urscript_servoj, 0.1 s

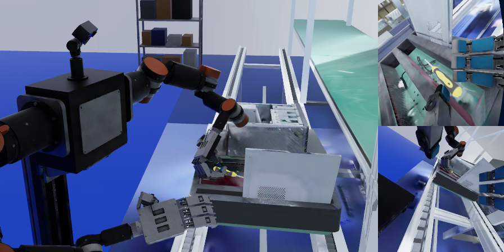R joints 141 -65 -1 78 -90 -38 15, 483 -95 223, -32 72 -62, -95 -25 20, 123, tips -101 -39 148, -152 -185 136, -124 -203 134, -94 -219 132. L joints -145 -37 -25 88 -117 -73 -59, 451 392 134, 70 30 -65, 13 -95 -29, 14, tips -100 70 133, -89 99 125, -60 108 117, -32 119 107. Torso joints 515. Base. Head 26 43. Camera 1033 -1126 935, -41 85 -34, 90 43 0
servoj([2.4673, -1.1338, -0.0093, 1.3610, -1.5732, -0.6682, 0.2602]) # right
rq_move(34) # right
set_thumb([-0.101, -0.039, 0.148]) # right
set_index([-0.152, -0.185, 0.136]) # right
set_middle([-0.124, -0.203, 0.134]) # right
set_ring([-0.094, -0.219, 0.132]) # right
servoj([-2.5298, -0.6533, -0.4356, 1.5276, -2.0406, -1.2825, -1.0245]) # left
rq_move(230) # left
set_thumb([-0.100, 0.070, 0.133]) # left
set_index([-0.089, 0.099, 0.125]) # left
set_middle([-0.060, 0.108, 0.117]) # left
set_ring([-0.032, 0.119, 0.107]) # left
set_torso([0.515])
set_base([0.000, 0.000, 0.0000])
set_head([0.4502, 0.7499])

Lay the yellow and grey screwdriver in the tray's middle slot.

rq_move(30) # right
set_thumb([-0.101, -0.040, 0.148]) # right
set_index([-0.152, -0.185, 0.137]) # right
set_middle([-0.123, -0.203, 0.134]) # right
set_ring([-0.093, -0.219, 0.133]) # right
servoj([-2.5295, -0.6649, -0.4381, 1.5048, -2.0478, -1.3008, -1.0165]) # left
rq_move(231) # left
set_middle([-0.059, 0.108, 0.117]) # left
set_base([0.000, 0.000, -0.0005])
set_head([0.4477, 0.7473])
